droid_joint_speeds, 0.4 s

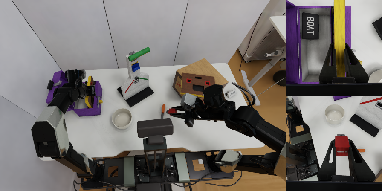R joints 45 74 -74 33 20 -16, 170 -77 264, 31 79 -54, 94 -33 5, 22. L joints -3 96 -78 32 5 -2, 381 335 144, 60 2 -80, 2 -100 -1, 16. Camera -85 49 829, 52 -1 -86, -5 -100 -2

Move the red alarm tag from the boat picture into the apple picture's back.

[0.00, 0.00, 0.00, 0.00, 0.00, 0.00, 1.00, 0.00, 0.00, 0.18, -0.18, 0.00, 0.00, 1.00]
